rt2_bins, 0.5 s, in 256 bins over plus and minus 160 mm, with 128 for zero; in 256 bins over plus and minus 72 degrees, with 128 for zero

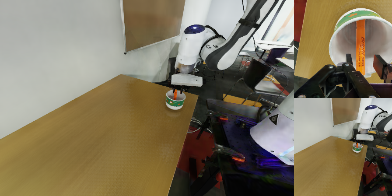R 390 -208 118, 2 -27 -96, 99 11 -1, 37. Camera 422 396 480, 20 -78 -59, -96 -27 3

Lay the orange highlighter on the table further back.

0 129 122 106 128 128 128 144
